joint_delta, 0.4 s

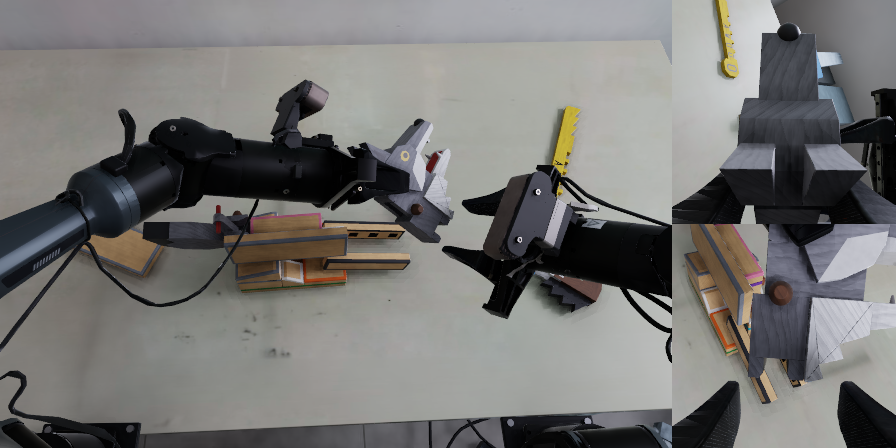R joints 3 60 -37 50 49 -92, 234 -162 228, 45 61 -65, 88 -43 21, 52. L joints -33 99 -64 -86 44 44, 282 -71 252, 13 -91 -39, -41 -41 81, 44. Camera 4 0 717, 44 -3 -90, -2 -100 2

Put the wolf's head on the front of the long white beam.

R430461472472600505502 L566606342598582613456
